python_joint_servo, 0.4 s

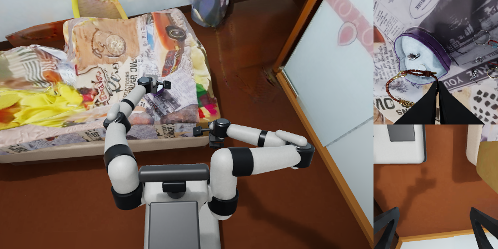R joints -53 73 -74 -142 -6 59 -58, 294 -180 118, -4 0 -100, 100 -2 -4, 89. L joints -57 13 -55 -49 -25 16 -55, 638 142 83, 32 -1 -95, -94 12 -32, 3. Camera -156 -25 1171, 45 -2 -89, -3 -100 0
right.servo_j([-0.928, 1.276, -1.300, -2.475, -0.103, 1.032, -1.017])
right.gripper.move(0.089)
left.servo_j([-0.996, 0.228, -0.963, -0.852, -0.428, 0.288, -0.953])
left.gripper.move(0.003)

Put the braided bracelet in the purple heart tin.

right.gripper.move(0.090)
left.servo_j([-0.914, 0.108, -0.800, -0.732, -0.560, 0.343, -0.835])
left.gripper.move(0.000)
